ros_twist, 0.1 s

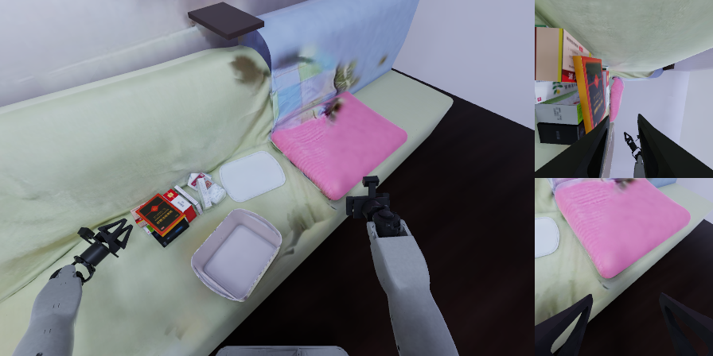R 605 -276 186, 80 -6 -60, 1 -99 13, 89. L 513 534 157, 87 -50 -4, 6 3 100, 37. Base. Camera 160 60 905, 59 0 -80, 0 -100 1

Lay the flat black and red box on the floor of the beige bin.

right_twist: {linear: {x: 0.000, y: 0.000, z: -0.008}, angular: {x: 0.00, y: 0.00, z: 0.00}}
right_gripper: {position: 0.089}
left_twist: {linear: {x: 0.000, y: 0.000, z: -0.009}, angular: {x: 0.00, y: 0.00, z: 0.00}}
left_gripper: {position: 0.038}
cmd_vel: {linear: {x: 0.000, y: 0.000}, angular: {z: 0.00}}
